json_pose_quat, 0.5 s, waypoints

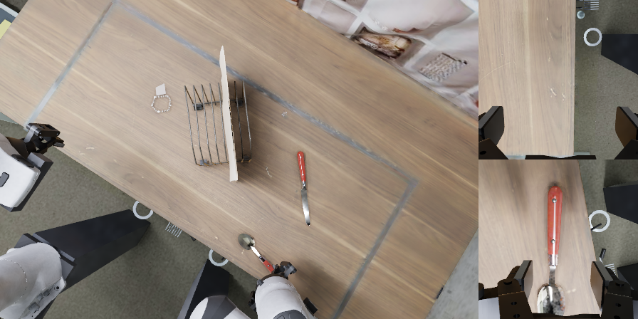R 339 -292 116, 0 0 -100, -97 25 0, 46. L 334 240 326, 2 -1 -100, -100 2 -2, 85. Camera 499 -97 996, 6 3 -100, 53 -85 1
{"right": {"position": [0.339, -0.292, 0.116], "rotation": [0.002, 0.614, -0.789, -0.002], "gripper": 0.046}, "left": {"position": [0.334, 0.240, 0.326], "rotation": [0.005, -0.700, 0.714, -0.011], "gripper": 0.085}}

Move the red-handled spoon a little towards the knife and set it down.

{"right": {"position": [0.345, -0.298, 0.058], "rotation": [0.002, 0.599, -0.800, -0.003]}}
